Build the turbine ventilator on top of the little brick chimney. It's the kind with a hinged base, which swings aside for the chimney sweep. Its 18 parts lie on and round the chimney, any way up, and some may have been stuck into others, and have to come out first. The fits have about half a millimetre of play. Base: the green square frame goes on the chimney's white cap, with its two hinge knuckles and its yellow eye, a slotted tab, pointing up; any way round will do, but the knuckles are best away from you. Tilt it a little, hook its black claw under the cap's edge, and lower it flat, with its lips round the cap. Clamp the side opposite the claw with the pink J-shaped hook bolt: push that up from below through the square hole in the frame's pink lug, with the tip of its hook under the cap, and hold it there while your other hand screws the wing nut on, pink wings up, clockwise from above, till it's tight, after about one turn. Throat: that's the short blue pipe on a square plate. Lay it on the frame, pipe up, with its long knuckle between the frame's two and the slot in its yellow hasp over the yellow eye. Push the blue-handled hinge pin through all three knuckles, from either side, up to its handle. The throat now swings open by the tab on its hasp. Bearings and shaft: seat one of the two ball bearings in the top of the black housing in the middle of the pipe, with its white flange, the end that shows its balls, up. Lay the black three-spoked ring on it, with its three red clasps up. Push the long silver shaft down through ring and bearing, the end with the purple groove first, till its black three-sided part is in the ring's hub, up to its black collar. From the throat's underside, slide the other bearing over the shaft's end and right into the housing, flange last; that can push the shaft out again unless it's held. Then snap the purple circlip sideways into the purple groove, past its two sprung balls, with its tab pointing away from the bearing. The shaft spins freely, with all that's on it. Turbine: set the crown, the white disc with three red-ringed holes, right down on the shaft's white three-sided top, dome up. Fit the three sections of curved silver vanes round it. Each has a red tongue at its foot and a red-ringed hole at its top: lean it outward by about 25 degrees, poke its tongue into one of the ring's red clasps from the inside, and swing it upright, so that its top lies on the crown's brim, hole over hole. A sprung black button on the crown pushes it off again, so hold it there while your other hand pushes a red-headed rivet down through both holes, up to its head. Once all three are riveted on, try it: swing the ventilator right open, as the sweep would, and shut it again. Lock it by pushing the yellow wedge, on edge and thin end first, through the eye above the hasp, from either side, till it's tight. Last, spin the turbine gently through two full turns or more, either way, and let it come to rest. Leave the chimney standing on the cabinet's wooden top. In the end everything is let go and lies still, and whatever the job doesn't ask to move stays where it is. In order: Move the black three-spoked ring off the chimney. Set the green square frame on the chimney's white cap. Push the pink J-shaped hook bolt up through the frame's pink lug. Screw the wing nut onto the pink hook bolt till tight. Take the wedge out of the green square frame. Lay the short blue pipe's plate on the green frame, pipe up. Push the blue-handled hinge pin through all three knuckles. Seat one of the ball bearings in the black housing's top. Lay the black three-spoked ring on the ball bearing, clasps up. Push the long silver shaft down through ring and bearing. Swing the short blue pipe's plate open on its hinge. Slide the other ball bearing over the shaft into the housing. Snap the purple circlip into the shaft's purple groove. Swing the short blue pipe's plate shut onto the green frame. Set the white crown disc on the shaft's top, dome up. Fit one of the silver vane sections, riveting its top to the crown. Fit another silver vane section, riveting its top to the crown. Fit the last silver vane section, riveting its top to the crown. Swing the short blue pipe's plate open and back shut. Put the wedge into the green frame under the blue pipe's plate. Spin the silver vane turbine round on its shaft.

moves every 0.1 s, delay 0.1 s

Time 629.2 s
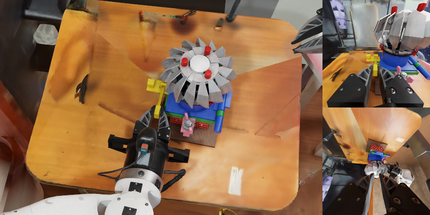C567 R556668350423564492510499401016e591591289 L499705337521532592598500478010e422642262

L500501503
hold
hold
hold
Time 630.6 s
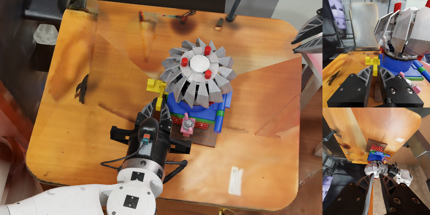C567 R556668350423564492510499401016e591591289 L500705341521533592598499478010e423642264

L500501502
L500501503
L500502502
L500502502
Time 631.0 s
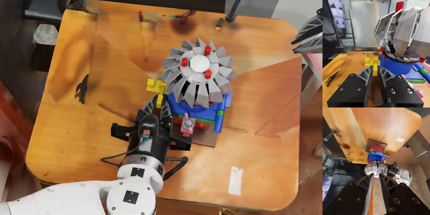C567 R556668350423564492510499401016e591591289 L500705342521533592598499478010e423642264

L500502503
L500502503
L500501504
L500501504
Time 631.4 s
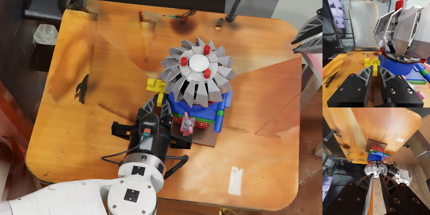C567 R556668350423564492510499401016e591591289 L500705343521533592598499478010e424642264

L500502504
L500502502
hold
hold
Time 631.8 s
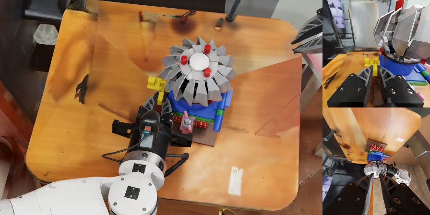C567 R556668350423564492510499401016e591591289 L501705344521533592598499478010e424642265

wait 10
L500501501
L500500501
L500500502
L501500504
L500500503
L500500502
hold
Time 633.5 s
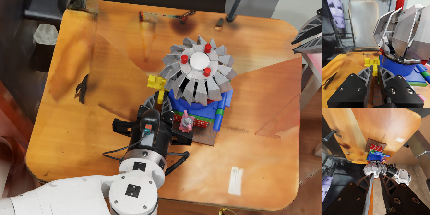C567 R556668350423564492510499401016e591589289 L501705344521534592598499478010e424642265

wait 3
R495499499501499494484 L500500501500500500517
R489499499502499489484 L500500501500500500517
R484496498502498489500 L500499501501500500513
R490498497501498493500 L502498501
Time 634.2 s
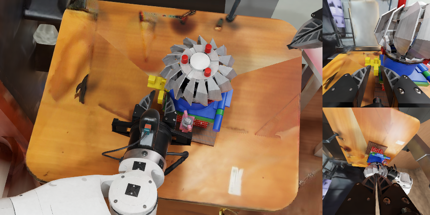C567 R553668350432573493511500401000e591582289 L500705344520534592598499478026e424642265

R490498497501499493500 L501497498
R489500497501500491500 L501496494
R484497497501498491500 L500496492
R486498497501498490500 L500497491
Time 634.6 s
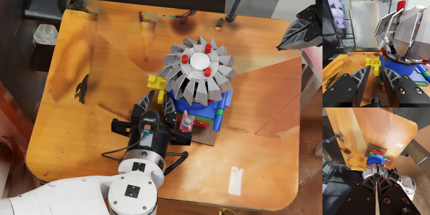C567 R549668349440579493511500401000e588574289 L500705344520533592598499479026e424642265

R486498497502499490500 L499496490
R486498497502499491500 L499495488
R486498497501498492500 L499495487
R486498497501498492500 L499495486
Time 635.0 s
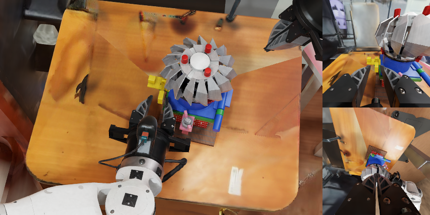C567 R543668349451587494513500401000e583567289 L499703340520533592598499479026e422641264

R490499498501499493500 L500496489
R489499498501499493500 L502498494
R488499498501499492500 L501499497
R486498497501499491500 L501499498
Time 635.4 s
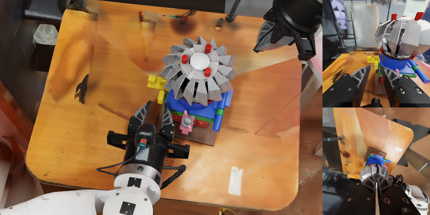C567 R538668348463593495514500401000e576561290 L499702337521533592598499479026e420641263

R487498498502499492500 L501499498
R488499498502499493500
R490499498501499493500
R490499498501499494500
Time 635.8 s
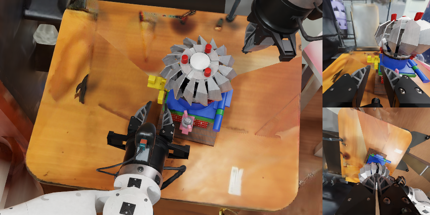C567 R533667347474596496515500401000e569558290 L499702337521533592598499478026e420641263

R490498499501499495500
R491499498501499495500
R492499499501499495500
R492499499500499495500
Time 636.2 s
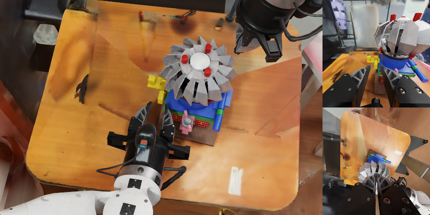C567 R530667347482598498516500401000e564556290 L499702337521533592598499478026e420641262

R493498499500499496500
R494498500501500497500
R496499500501500497500
R495499499501499497500
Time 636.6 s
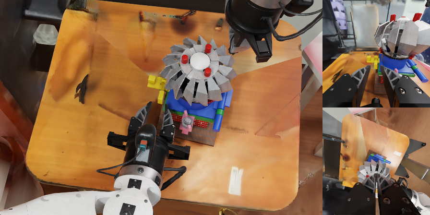C567 R528667346487599498516500401000e560555290 L499702337521533592598499478026e420641262

R495499499501500497500
R495499500500500497500
R496500499500499497500
R496500500501499497500
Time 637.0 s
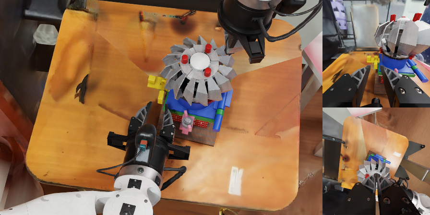C567 R526667346492600498517500401000e557554290 L499702337521533592598499478026e420641262

R496500500501500497500e488497499
R495499500501500497500
R497499500501499496500
R497499500500500496500
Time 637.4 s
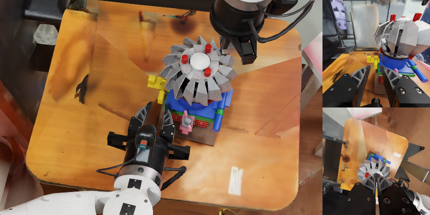C567 R525667346496600499517500402000e553554290 L499702337521533592598499478026e420641262

R497499500500500497500
R497499501501500497500
R498500500
R498499500
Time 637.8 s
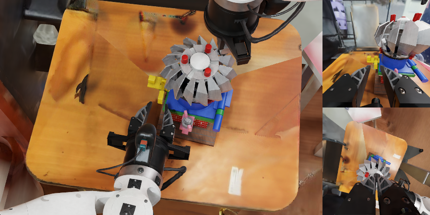C567 R524667346501600500518499402000e550554290 L499702337521533592598499478026e420641262

hold
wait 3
R500510501
R501519501
R502519500
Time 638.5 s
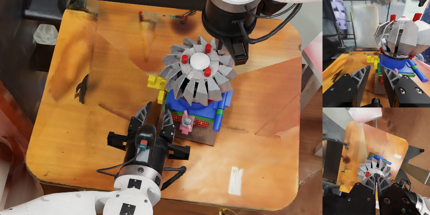C567 R523670346500600500517500402000e550555291 L499702337521533592598499478026e420641262

R502513500
R501510501
R501510500
R501506503
